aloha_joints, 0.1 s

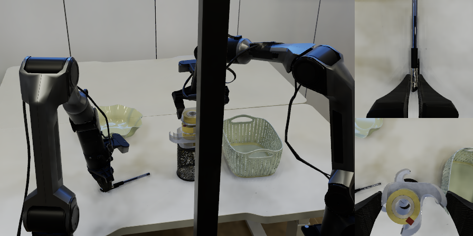R joints 43 105 -90 -15 62 41, 339 -40 201, 40 7 -92, 14 -99 -1, 93. L joints -13 102 -46 -13 31 65, 285 217 16, 8 -16 -98, -91 -40 -1, 10. Camera -709 145 737, 88 -11 -47, -12 -99 0
[-0.224, 1.785, -0.795, -0.233, 0.535, 1.132, 0.10, 0.757, 1.834, -1.568, -0.254, 1.084, 0.719, 0.93]

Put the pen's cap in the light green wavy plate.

[-0.223, 1.794, -0.793, -0.237, 0.524, 1.138, 0.00, 0.757, 1.845, -1.562, -0.249, 1.063, 0.722, 0.82]
